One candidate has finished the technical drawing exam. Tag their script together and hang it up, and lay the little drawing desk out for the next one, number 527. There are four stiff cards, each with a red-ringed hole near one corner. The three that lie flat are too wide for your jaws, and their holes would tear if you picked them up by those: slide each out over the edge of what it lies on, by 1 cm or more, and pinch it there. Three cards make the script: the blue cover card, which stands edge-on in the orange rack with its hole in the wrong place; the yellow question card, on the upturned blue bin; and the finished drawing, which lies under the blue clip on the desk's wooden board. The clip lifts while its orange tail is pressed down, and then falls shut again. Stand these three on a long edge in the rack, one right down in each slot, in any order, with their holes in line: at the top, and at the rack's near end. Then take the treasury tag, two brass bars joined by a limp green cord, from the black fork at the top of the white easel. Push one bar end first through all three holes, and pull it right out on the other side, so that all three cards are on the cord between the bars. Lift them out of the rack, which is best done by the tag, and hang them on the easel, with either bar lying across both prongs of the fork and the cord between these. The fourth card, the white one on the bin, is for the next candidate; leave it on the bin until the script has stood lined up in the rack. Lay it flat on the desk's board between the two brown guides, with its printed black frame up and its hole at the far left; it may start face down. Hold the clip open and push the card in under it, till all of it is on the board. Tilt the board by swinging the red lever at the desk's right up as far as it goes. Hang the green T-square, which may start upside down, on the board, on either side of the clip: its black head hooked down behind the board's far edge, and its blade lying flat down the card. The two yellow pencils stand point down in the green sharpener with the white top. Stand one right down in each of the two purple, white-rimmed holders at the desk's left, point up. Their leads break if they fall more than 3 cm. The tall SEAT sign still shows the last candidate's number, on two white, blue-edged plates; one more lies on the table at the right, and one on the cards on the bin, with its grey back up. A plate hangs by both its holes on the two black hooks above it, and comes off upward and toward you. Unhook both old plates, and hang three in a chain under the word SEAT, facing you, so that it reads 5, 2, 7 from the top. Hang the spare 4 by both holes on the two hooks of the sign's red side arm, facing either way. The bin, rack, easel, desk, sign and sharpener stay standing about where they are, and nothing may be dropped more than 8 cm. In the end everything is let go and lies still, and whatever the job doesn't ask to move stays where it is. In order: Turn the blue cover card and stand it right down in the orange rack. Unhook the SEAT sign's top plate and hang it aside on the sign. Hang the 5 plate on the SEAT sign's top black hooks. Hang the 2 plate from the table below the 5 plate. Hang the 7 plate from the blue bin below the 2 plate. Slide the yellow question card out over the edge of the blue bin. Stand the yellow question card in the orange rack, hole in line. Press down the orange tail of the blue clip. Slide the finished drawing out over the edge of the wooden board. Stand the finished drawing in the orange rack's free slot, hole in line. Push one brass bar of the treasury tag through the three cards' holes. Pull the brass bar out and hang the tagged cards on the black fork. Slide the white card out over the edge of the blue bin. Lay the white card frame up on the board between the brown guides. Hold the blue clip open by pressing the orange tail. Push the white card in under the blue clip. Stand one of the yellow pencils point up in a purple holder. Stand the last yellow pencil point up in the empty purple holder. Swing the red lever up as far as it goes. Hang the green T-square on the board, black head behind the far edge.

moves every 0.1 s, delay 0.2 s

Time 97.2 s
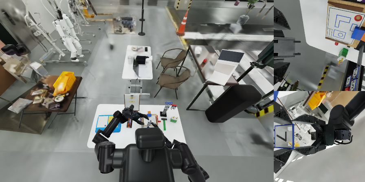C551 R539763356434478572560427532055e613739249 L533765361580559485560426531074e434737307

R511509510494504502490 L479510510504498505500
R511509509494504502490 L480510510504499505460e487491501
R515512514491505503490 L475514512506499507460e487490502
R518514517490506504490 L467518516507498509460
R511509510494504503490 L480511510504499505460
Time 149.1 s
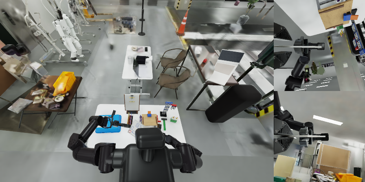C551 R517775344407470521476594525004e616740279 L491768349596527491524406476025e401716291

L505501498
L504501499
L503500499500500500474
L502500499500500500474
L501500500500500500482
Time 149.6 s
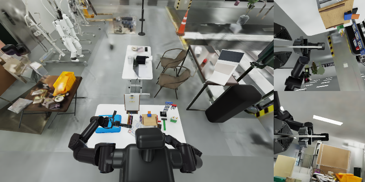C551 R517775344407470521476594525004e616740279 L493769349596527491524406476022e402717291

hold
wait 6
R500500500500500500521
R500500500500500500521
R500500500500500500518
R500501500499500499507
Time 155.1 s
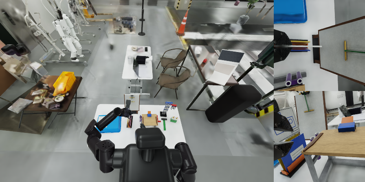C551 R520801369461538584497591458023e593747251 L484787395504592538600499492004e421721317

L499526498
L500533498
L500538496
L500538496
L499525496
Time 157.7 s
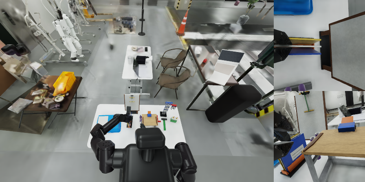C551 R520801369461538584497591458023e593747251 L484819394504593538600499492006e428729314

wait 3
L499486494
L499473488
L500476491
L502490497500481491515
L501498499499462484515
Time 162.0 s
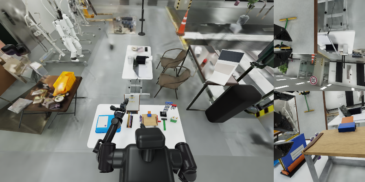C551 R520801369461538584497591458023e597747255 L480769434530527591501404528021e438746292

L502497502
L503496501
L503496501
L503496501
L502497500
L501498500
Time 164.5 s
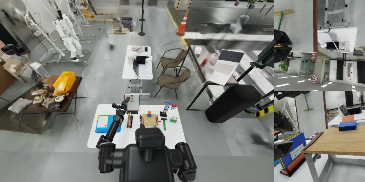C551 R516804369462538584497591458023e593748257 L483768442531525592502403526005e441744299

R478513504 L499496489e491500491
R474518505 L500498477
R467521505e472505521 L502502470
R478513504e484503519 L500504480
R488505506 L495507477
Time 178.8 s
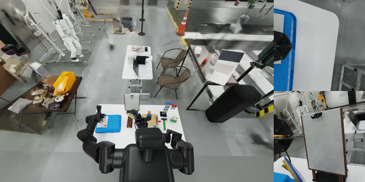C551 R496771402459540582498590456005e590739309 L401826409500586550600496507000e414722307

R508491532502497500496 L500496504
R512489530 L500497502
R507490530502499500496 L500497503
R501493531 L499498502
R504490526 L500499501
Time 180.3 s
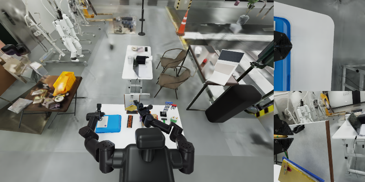C551 R500768429456540581500590456005e588731321 L398824413498587550600500504000e416720312

R497492510
R498493507
R498493505
R499493503
R499493503
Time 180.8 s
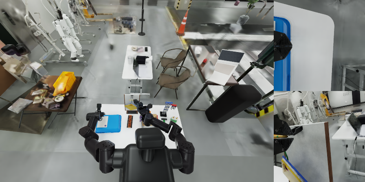C551 R499768432456540581500590456005e587730322 L398824413498587550600500504000e416720312

R499493503
R499493503
R499495502
R499497501
R499498500
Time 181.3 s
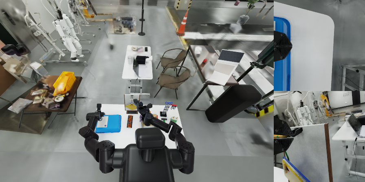C551 R499767433456539581499590457005e586730322 L398824413498587550600500504000e416720312

hold
hold
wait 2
R501499508
R502498516
R502498519
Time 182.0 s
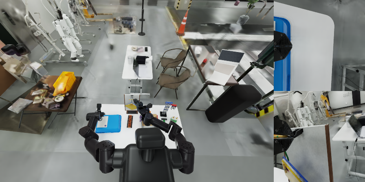C551 R499766433456538581499590457005e586730322 L398824413498587550600500504000e416720312

R501500517
R500501509
R501501508
R500501508
R501501509
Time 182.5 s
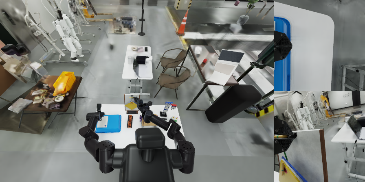C551 R499766440456538581499590457005e583728325 L398824413498587550600500504000e416720312

R500501505
R500503503
R500506502e499495504
R501507502e499495504
R502507502
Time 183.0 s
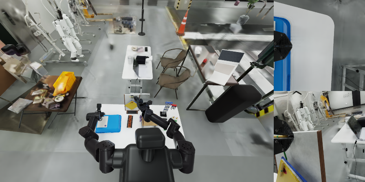C551 R499767443456538581498590457005e582726327 L398824413498587550600500504000e416720312

R502505501
R501504499
R500502499
R500503499
R500503499
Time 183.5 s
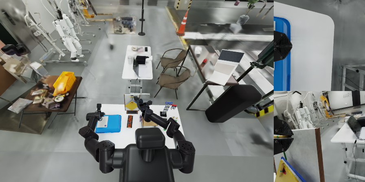C551 R500768444456538582499591458005e581725327 L398824413498587550600500504000e416720312

R500502499
R500502499
hold
R500501500500501500516
R500501500500501500516
R500501499500500501513
R501501500500500500505
R502502500
R502501500
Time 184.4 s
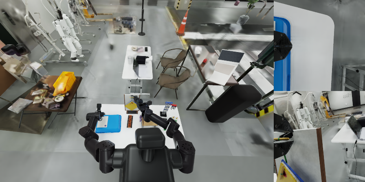C551 R499768443456537582499591458019e581726327 L398824413498587550600500504000e417720312

hold
R507495488 L500508499
R514490476 L500516498500501500500
R512493480 L502515497
R512498479500499500507 L502507499
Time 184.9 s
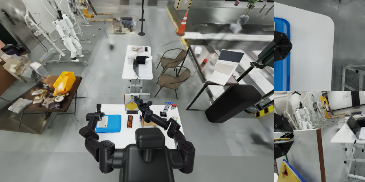C551 R501766441457537582499591458019e584726326 L398826413498586551600500504000e417721313

R515498472502499500507 L501502501
R517501472502499500506 L501502501
R517506470502499500500 L503502497
R518507469503498500500 L503501493
R518511466503498500500 L501502490
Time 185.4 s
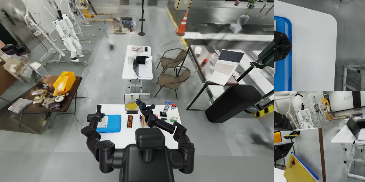C551 R507764428456535582499592460025e597730319 L398829412498586550600500503000e420722314

R513509477e517508480 L500502492
R512508476502499500500e516508479 L501502492
R515506472503498500500 L502501491
R520511466503498499500 L501502489
R513509476 L500502491
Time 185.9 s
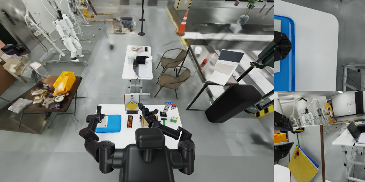C551 R514766415453530583500594466026e607733309 L398829409499586551600500503000e416722310

R512509476502499500500 L501503491
R515505472504498500500 L501502490
R519511466503498499500 L502502489
R513509476e514500479 L501503491
R512508476502498500500e513500478 L501503490
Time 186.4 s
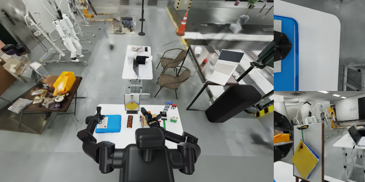C551 R521769402451525584502596473026e617733299 L398828406499586551600500503000e413722306

R515506472503498501500 L501502490
R520512467503498500500 L501502488
R513508476 L501503491
R513509476501499499500 L501503491
R515505472504498500500 L502502491
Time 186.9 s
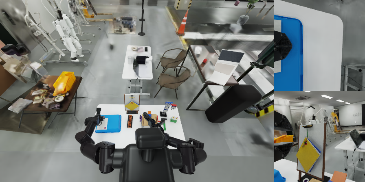C551 R529773387449520583503597478026e625730288 L398829402499586551600500503000e410722301

R519511466503498499500 L501502489
R513510476 L501502492
R512507476502499500500 L501502494
R515505472504498500500 L501502495
R518511465503498499500 L501502495
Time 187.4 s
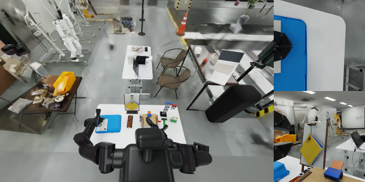C551 R534774376447516583504599484026e631727281 L398829399499586551600500503000e408722299

R512508476e508494483 L501502496
R512508476501499499500e507494483 L501495496
R516507472503498500500 L501489496
R519511466503498500500 L500485497
R513509476 L500490498
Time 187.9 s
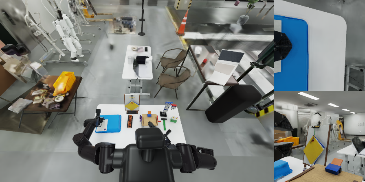C551 R540776363444510583504599491026e635723274 L399827397499586550600500503000e407721297

R505506489 L502496491504495497524
R501500498 L505500484508489494524
L504505476509486494520
L505506474509486493508
L506506474508487492500
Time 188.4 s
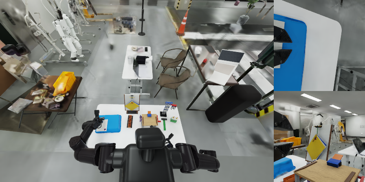C551 R544779355443509582505600492026e637720271 L399822396497581558599493514018e403719289

L505506474508487493500
L506505476509487493500e506511468
L508506475509487492500e510514468
L507506475509486492500
L507505476509486492500
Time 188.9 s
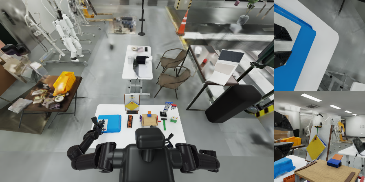C551 R544779355443509582505600492026e637720270 L400822386491569572590474536023e403723272

L508505477509486492500
L508504477510486492500
L508504478511488491500
L508504478511489490500
L505504478511490489500
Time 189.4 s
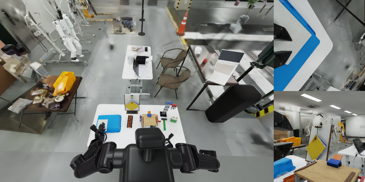C551 R544779355443509582505600492026e637720270 L402822377482557580576456548023e410730261

L505504478512491488500
L504504478512491489500
L505504478512491489500
L505503479513491489500
L504503479513491489500
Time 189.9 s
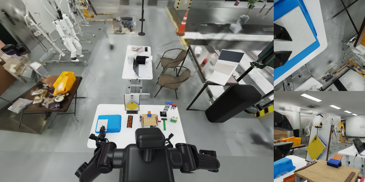C551 R544779355443509582505600492026e637720270 L404822368479542588557432546023e420736251

L504503479512491489500
L503502480512491489500
L503503481513492489500
L504505482513492489500
L503507486512493489500
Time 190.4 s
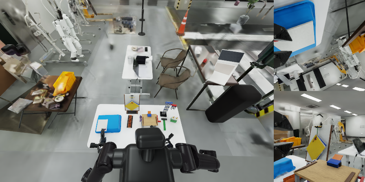C551 R544779355443509582505600492026e637720270 L406821359473525593535413534023e432741245

L504508490513493488500
L501511495513494489500
L501513499512496491500
L499509502509497493500
L500508504506498494500
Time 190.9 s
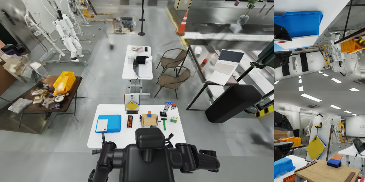C551 R544779355443509582505600492026e637720270 L407825352466510594514402515023e441746248

L501507504506498495500
L500507503506498495500
L500507503506499495500
L500507503506499496500
L500505504503499498500
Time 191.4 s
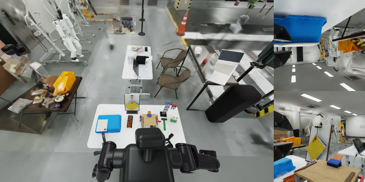C551 R544779355443509582505600492026e637720270 L407828353464502593503400504023e444749257

L502502505
L502500502
L502501500
L502500501
L502501501
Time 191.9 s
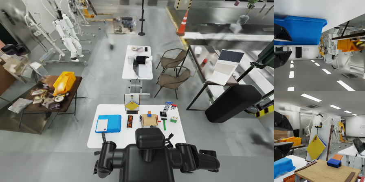C551 R544779355443509582505600492026e637720270 L406830354463500593501400500023e445750263

hold
hold
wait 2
L498499508501502499500
L495499514501504499500
L491497518500505501500
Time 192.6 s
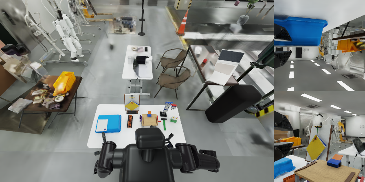C551 R544779355443509582505600492026e637720270 L407830354464500593500400500023e445750264

L491497519500506501500
L494499513500504500500
L495499507
L499500502500500501477
L500500500500500501477
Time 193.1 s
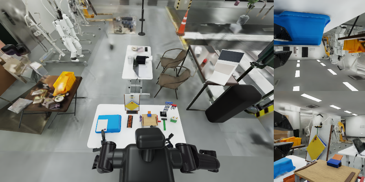C551 R544779355443509582505600492026e637720270 L404830361470500595499400499023e442750272

L500500501500500500484
hold
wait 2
L503486497500501501496
L506471493
L505472486500502501496
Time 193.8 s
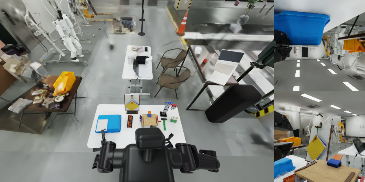C551 R544779355443509582505600492026e637720270 L404829362470499596500400499004e442750270

L515481488499506502496
L525482496499509504496
L531480499500511505496
L520488497499507503496
L520490497499507503496
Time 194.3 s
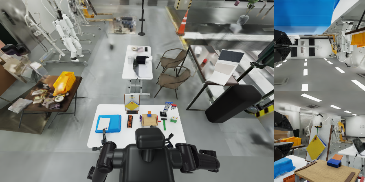C551 R544779355443509582505600492026e637720270 L414815360482498598505400499004e437745251

L528486500500510505496
L533483500500511505496
L521489499499507503496
L521489499499508503496
L527486500499510505496
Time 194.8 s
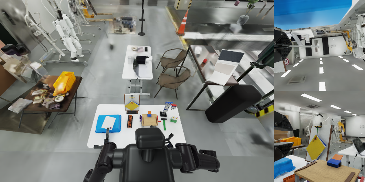C551 R544779355443509582505600492026e637720270 L427809360496497600511401498004e433741244

L532483501500511505496
L522489499500507503496
L521489499500508503496
L528486500499510505496
L533482501500511505496
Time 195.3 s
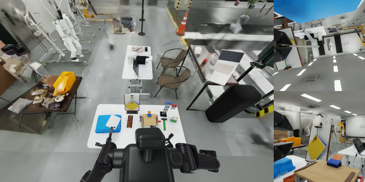C551 R544779355443509582505600492026e637720270 L438802361511498599517402496004e430738241

L522488499500507503496
L521489499500508503496
L527486500501510504496
L533482502502512504496
L522489500501508503496
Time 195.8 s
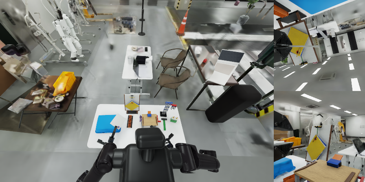C551 R544779355443509582505600492026e637720270 L451795361527499596524403492004e425735240

L522488500502507503496
L528486500502510504496
L533482502502511504496
L521488502501508503496
L523487501502508502496
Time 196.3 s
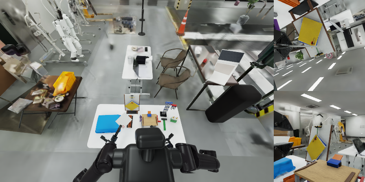C551 R544779355443509582505600492026e637720270 L465788361543498590528405484004e420732241

L528485501502510504496
L533480502503511504496
L521486502502508503496
L522487502502508503496
L528485501502510504496e495499507
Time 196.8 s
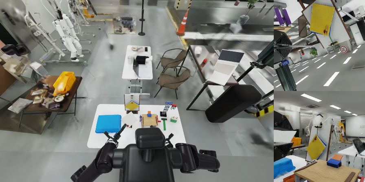C551 R544779355443509582505600492026e637720270 L479781361557497582530408476004e416730244

L534480502503511504496
L520486503502507503496
R492497503498493499500 L507493502515503518496
R483493507495486498500 L501500500529500534496
R482487513496484497500 L500501500534499538496
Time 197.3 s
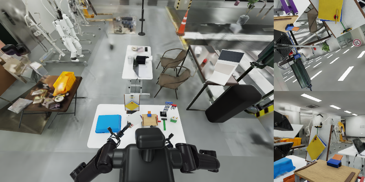C551 R542779355440511579505599490026e638719272 L491774361569499573540417461004e415731248

R482485515497485497500 L500502500533498538496
R481486514496485497500 L498502502533498539496
R481486514496484497500 L498501502533499539496
R482485515496484498500 L496500503534499539496
R482485516496485498500 L496500503535498538496e511509502
